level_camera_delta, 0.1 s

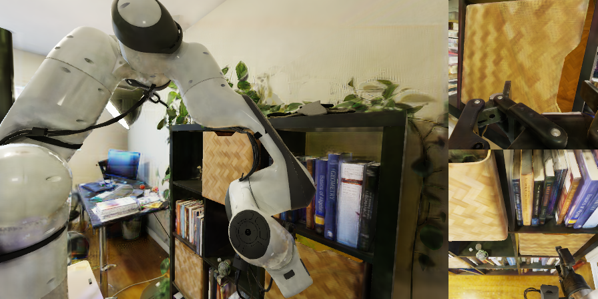R 204 344 510, 47 56 68, 31 -83 47, 88. Camera 653, 0 7 100, 100 -2 0

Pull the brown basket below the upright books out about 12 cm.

R520509498504506499500
